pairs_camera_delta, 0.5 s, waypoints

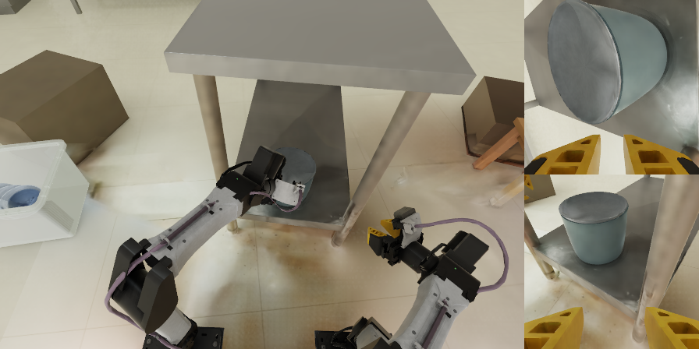R 299 137 681, -45 -44 78, 88 -36 31, 39. L 35 26 775, 31 -4 95, -23 97 11, 13. Camera 1036, 0 -62 -79

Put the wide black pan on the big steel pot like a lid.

R: position x=+0 y=+0 z=+0 grip=+1 | L: position x=-1 y=+1 z=-18 rotation rx=-0.8 ry=+0.4 rz=-0.3 grip=+1
